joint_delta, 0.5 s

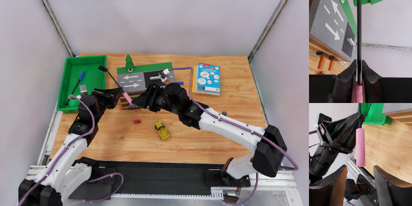R joints 54 84 65 1 -5 58, 245 95 273, 50 81 -30, 30 -49 -82, 44. L joints -14 49 31 7 1 -85, 318 185 251, 95 -26 -20, 17 -13 98, 5. Camera -164 19 960, 51 1 -86, 2 -100 0

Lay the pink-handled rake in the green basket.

R498467485478497499500 L500500500500500500495
